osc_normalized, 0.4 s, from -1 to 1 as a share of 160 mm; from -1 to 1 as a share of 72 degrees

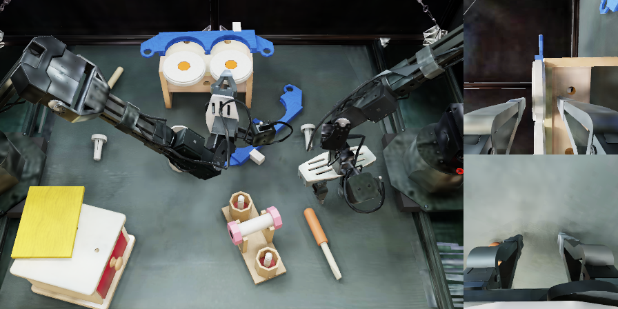R -53 -245 18, -24 -7 -97, 32 -95 -1, 41. L 165 -28 133, 98 -20 0, 0 1 -100, 39. Camera -500 -11 857, 55 -3 -84, -2 -100 2

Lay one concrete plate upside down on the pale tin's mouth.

[-0.003, 0.000, 0.002, -0.001, 0.000, 0.002, -0.33, 0.000, 0.000, 0.000, 0.000, 0.000, 0.000, 1.00]
